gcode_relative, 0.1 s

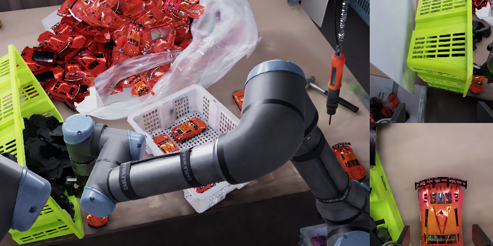R 505 155 42, 0 0 -100, -40 -92 0, 78. L 373 363 425, 49 0 -87, 1 -100 0, 87. Camera -219 214 1095, 62 -29 -73, -42 -91 0

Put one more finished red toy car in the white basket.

T1 G91 G1 X-0.2 Y0.1 Z-1.3 A0.0 B0.0 C0.0 S77.5
